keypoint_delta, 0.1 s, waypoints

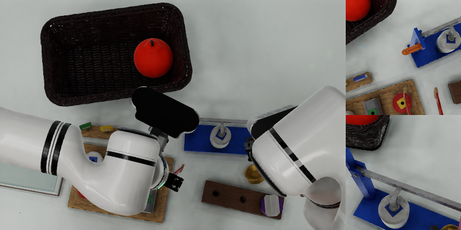R 169 951 238, -17 87 47, 94 0 34, 28. L -23 866 156, 8 99 15, 89 0 -46, 46. Camera 1025, 0 96 29, 100 0 0

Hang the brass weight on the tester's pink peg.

R500502500489499496512499503 L500500500495500502503500498
